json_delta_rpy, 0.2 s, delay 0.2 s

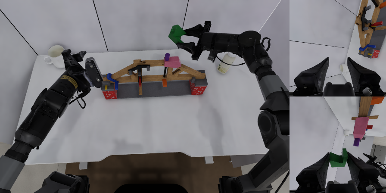R 483 -102 319, 45 82 -36, -89 38 -26, 46. L 366 230 339, 90 -11 -43, -44 -23 -87, 53. Camera -5 23 834, 44 2 -90, 1 -100 -2

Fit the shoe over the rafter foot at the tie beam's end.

{"right": {"position": {"x": -1.1, "y": 16.7, "z": 11.3}, "rotation": {"roll": 1.5, "pitch": -2.8, "yaw": 0.3}, "grip": 0.00}, "left": {"position": {"x": 6.0, "y": -8.2, "z": 5.9}, "rotation": {"roll": 4.0, "pitch": -1.9, "yaw": -3.0}}}
